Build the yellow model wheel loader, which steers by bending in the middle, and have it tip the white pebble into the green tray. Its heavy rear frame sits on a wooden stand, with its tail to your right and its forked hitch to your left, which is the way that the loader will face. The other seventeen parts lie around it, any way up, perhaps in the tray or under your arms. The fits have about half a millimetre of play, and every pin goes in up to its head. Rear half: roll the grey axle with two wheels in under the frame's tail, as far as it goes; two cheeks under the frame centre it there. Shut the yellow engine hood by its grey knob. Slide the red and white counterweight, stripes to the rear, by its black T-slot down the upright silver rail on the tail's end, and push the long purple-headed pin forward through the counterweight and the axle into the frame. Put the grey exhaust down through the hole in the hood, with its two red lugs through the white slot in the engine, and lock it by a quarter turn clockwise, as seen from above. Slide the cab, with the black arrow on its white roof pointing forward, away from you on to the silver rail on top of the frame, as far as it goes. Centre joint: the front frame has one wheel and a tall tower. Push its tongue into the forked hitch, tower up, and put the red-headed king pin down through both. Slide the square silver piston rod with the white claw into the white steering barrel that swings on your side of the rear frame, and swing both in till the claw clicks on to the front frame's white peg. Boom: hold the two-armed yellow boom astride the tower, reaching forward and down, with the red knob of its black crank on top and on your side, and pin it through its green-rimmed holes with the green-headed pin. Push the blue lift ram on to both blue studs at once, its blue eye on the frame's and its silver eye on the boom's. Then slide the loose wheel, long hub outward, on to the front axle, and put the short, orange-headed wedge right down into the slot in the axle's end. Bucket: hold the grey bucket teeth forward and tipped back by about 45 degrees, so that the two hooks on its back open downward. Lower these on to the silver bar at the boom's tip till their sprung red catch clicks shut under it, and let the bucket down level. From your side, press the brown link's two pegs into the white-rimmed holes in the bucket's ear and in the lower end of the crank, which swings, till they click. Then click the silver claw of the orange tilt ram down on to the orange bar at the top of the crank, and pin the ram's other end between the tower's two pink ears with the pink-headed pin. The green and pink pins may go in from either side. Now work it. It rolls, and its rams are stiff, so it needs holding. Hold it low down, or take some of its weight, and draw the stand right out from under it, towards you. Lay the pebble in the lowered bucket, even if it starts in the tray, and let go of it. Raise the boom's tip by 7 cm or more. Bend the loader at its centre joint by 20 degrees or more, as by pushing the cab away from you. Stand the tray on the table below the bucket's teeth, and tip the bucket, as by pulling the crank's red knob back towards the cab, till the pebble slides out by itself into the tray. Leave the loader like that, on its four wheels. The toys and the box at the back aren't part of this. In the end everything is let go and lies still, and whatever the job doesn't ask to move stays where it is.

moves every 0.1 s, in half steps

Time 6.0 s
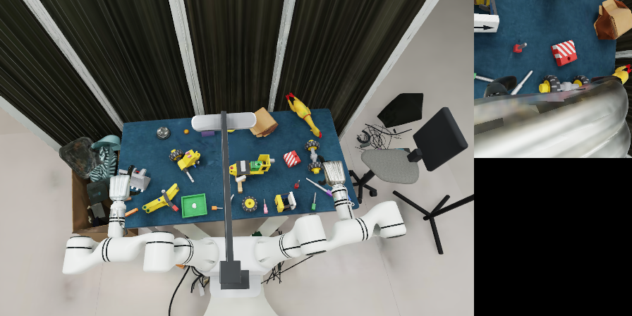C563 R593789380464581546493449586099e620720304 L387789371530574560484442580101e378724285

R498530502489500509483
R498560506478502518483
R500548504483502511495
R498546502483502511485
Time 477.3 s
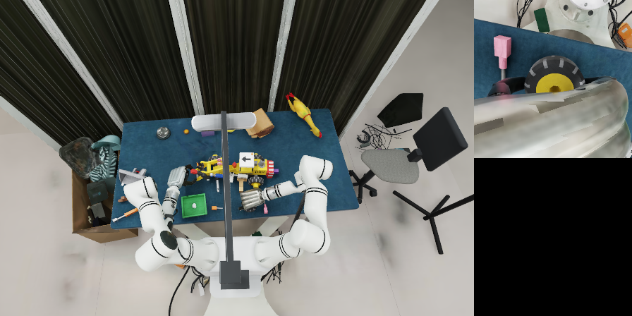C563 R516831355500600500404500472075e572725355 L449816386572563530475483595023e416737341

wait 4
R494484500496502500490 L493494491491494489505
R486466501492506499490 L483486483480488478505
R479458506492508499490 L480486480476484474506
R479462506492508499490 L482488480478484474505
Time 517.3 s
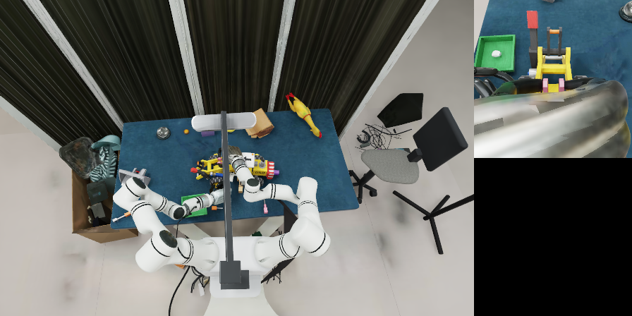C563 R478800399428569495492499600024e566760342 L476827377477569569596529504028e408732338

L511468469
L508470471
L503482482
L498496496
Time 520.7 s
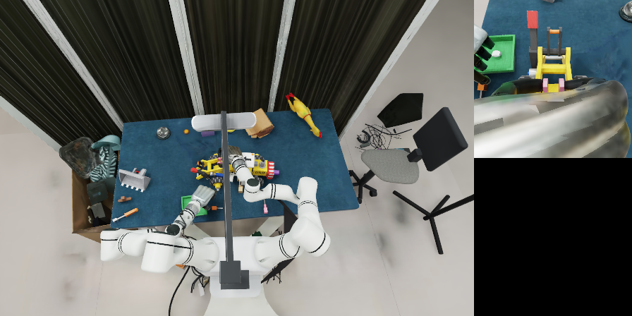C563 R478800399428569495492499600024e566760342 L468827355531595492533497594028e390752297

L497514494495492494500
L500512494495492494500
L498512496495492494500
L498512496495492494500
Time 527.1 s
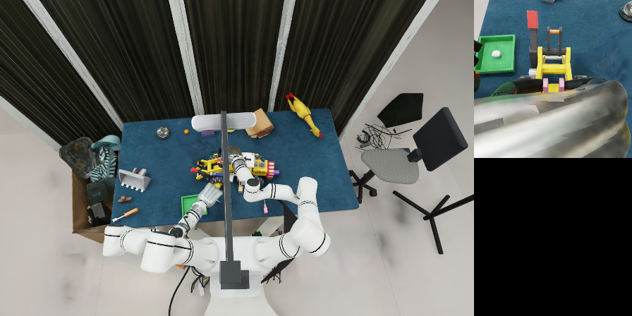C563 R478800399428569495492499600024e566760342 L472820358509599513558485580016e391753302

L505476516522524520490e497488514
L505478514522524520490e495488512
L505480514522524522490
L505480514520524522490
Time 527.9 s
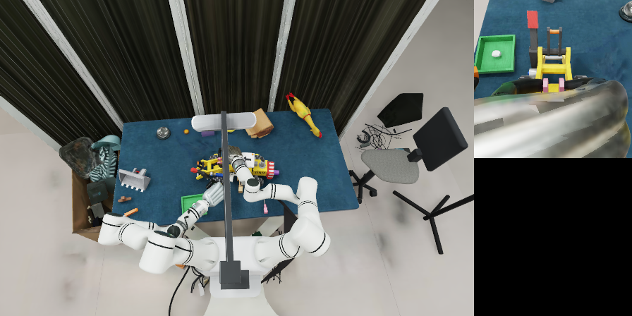C563 R478800399428569495492499600024e566760342 L474812365489589544585486550016e390746310

L505488514520524522490
L503488514522524522490
L505488514522526522490e497482512
L503492514522526522490
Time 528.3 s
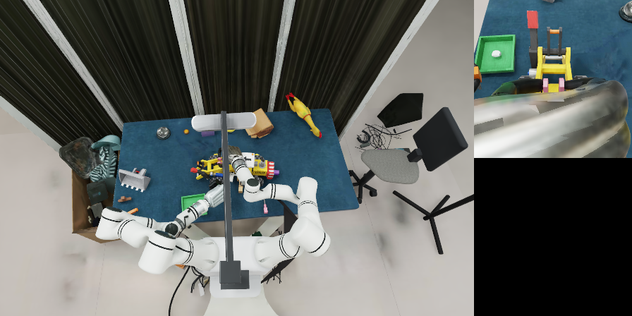C563 R478800399428569495492499600024e566760342 L474809368485579560594494532016e390742314

L503492516522524522490
L503494516522524522490
L505498512520524522490
L503504514522524524490
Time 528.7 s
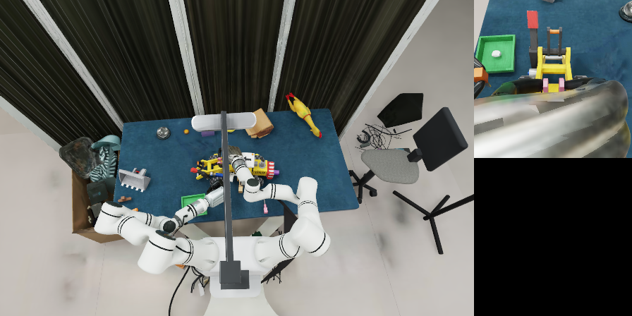C563 R478800399428569495492499600024e566760342 L475808372485565574599506515016e391738318

L505510514522524522490
L503516512515518515490
L501516510507510509490
L503514508506506504490
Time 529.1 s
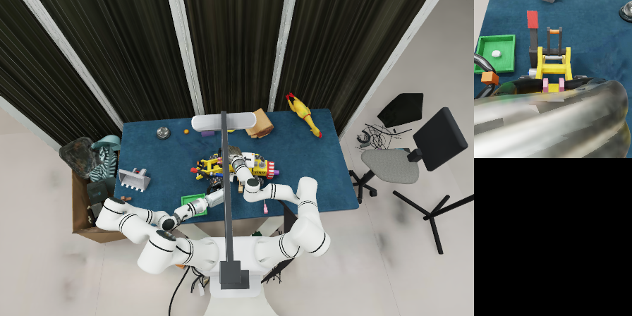C563 R478800399428569495492499600024e566760342 L475811374487557581599514506016e392737321

L503514506506506504490
L503512506504506504490
L503510506504504502490
L503512506506504504490
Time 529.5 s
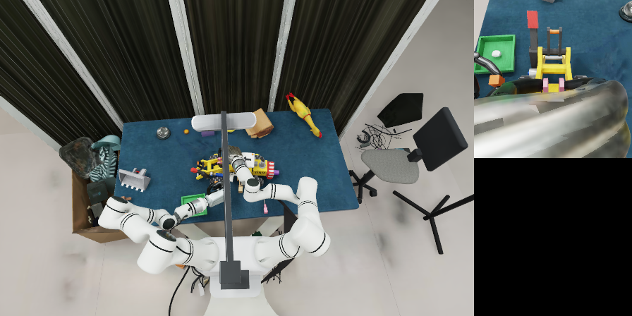C563 R478800399428569495492499600024e566760342 L475814376488554583598517504016e393738322

L504508502
hold
hold
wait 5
L500504500
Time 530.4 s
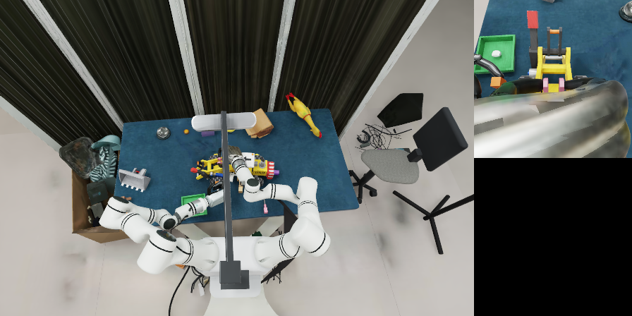C563 R478800399428569495492499600024e566760342 L475815376488553584598518503015e394739322

L500508498500502498490
L498510498
L498508500
L500508502
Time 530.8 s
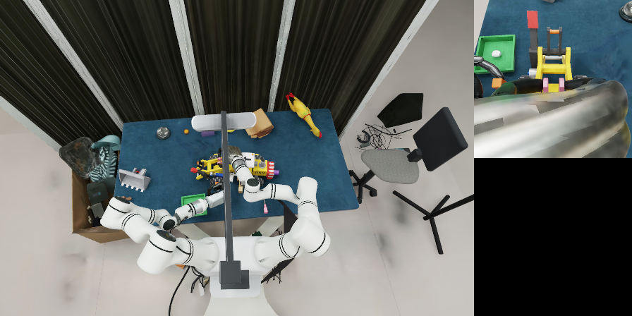C563 R478800399428569495492499600024e566760342 L475817376489553584598517502015e395740322

L500508502
L500508500
L500508500
L498508500
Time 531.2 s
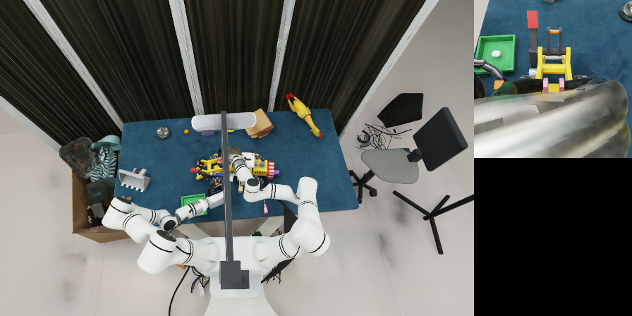C563 R478800399428569495492499600024e566760342 L475818376489553584598517502015e395742322

L498508502
L498508502
L498508500
L498510500
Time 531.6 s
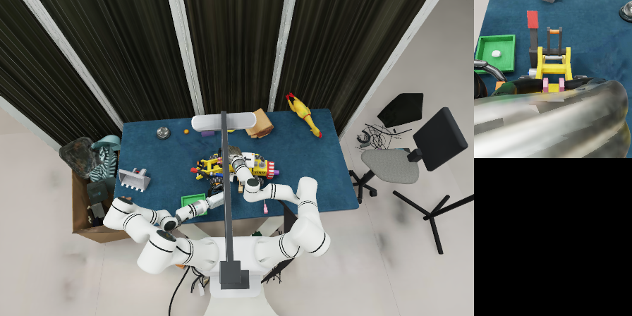C563 R478800399428569495492499600024e566760342 L475820376489553584599517502015e396743322

L496510500
L496510502
L496510502
L498510502
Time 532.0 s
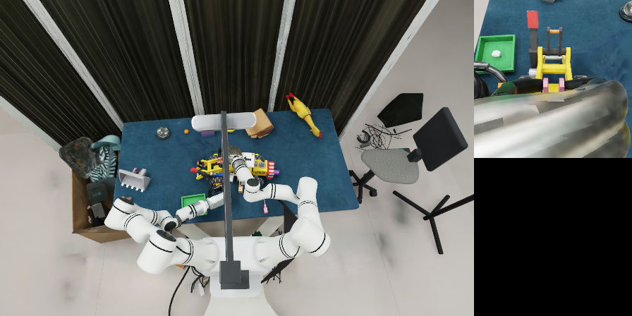C563 R478800399428569495492499600024e566760342 L475822376490553584599517502015e397744322

L498510502
L496510502
L496510502
L496510502
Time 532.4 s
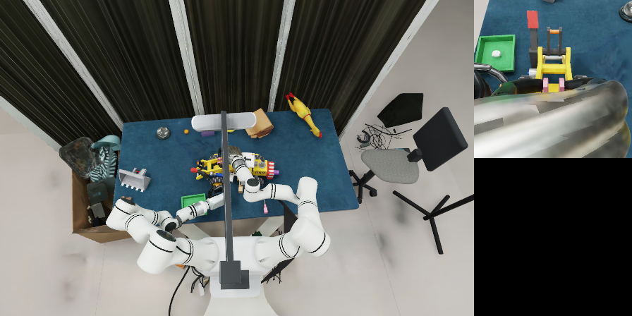C563 R478800399428569495492499600024e566760342 L475824376490553584599517501015e398746322

L500500500
L500500500
hold
hold
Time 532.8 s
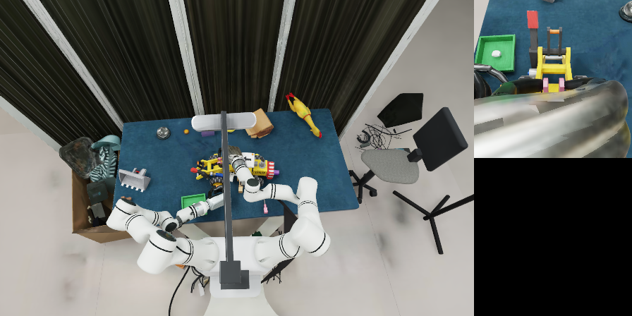C563 R478800399428569495492499600024e566760342 L475824376489553584598517502015e398746322

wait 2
L500500500500500500515
L500500502500500500515
L500500502500500500510
hold
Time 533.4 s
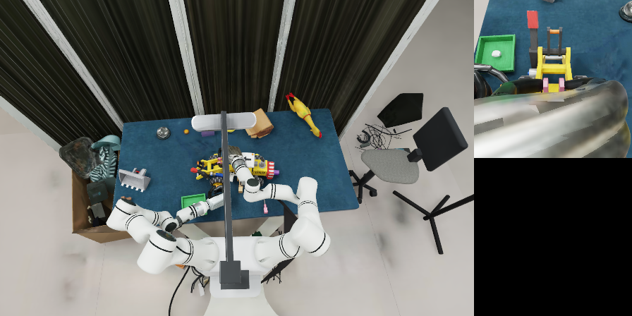C563 R478800399428569495492499600024e566760342 L475824376489553584598517502017e398746322

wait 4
L501492488
L502484476
L501484470
L501484470
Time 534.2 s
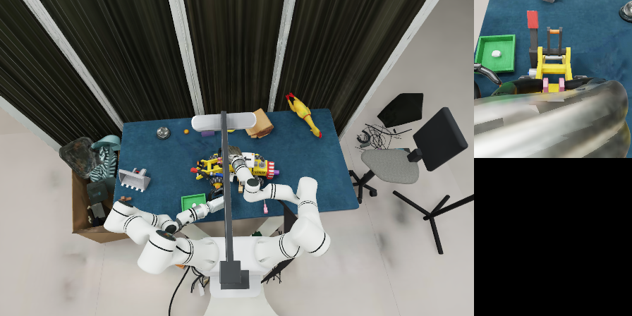C563 R478800399428569495492499600024e566760342 L476821371490552585598517501018e396745320

L501484470
L501484470
L500492482
L497502494
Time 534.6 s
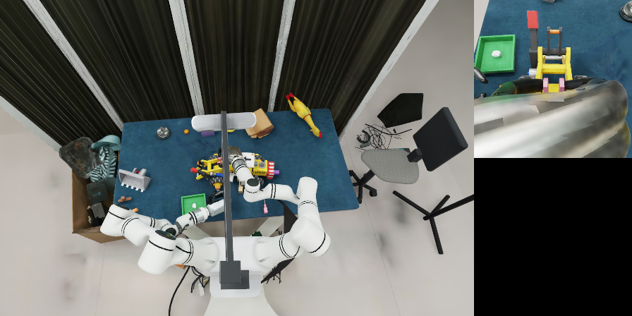C563 R478800399428569495492499600024e566760342 L477818367490552584599517502018e394745317

L496504500
L496502500
hold
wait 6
L465486511513502513500
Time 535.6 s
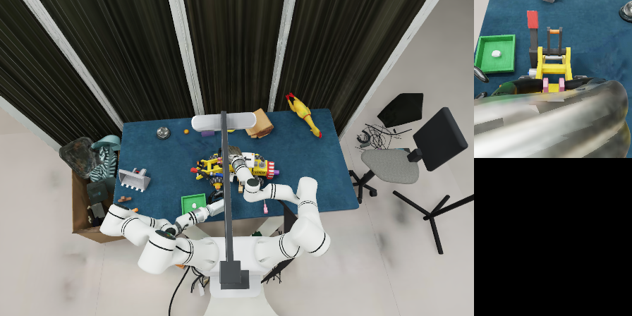C563 R478800399428569495492499600024e566760342 L475818367489551585598519502018e393744317

L428472524526502526500
L411468529528500530500
L415466529528500530500
L421468530528500530500
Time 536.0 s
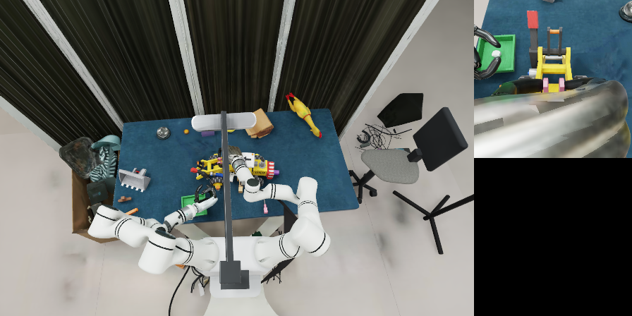C563 R478800399428569495492499600024e566760342 L459811373481528594591540506018e387736313

L427470530527500532500
L433472529525498532500
L437472529526498530500
L442474527523498532500
